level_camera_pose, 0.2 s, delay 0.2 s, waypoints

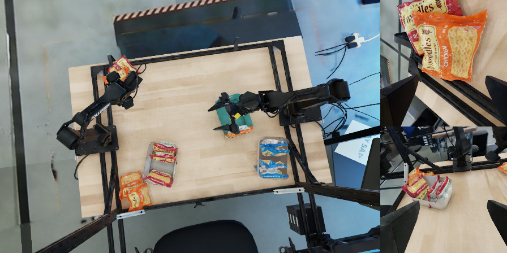R 99 1196 208, -88 37 -29, -24 18 95, 79. L -334 1341 384, -30 86 41, 40 51 -76, 79. Camera 1448, 0 99 15, 100 0 0
R525799302412537471476518595079 L416835346470586541540551424079

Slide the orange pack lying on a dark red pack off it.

R525799302412537471476517595080 L413836353496596528548526416080
